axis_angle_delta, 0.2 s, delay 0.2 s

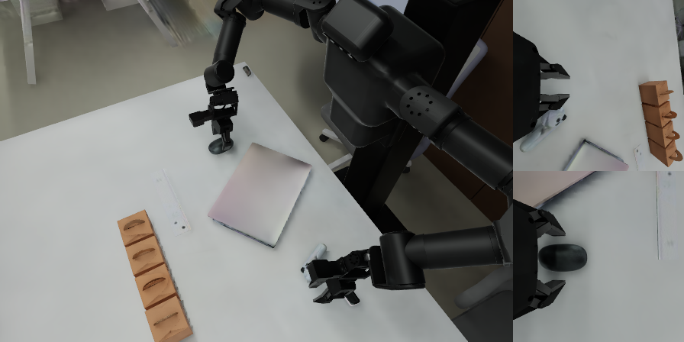R 341 -313 32, 16 4 -99, 2 -100 -3, 88. L 342 377 103, 47 -12 -88, -25 -97 0, 33. Camera 634 575 1100, -27 -53 -81, -89 45 0

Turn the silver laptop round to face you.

right position: -1.6 1.5 3.7; rotation: -0.06 0.17 0.98 27.7; gripper: 6.3
left position: 0.5 -10.2 -0.2; rotation: 0.62 0.67 -0.42 5.6; gripper: 2.6
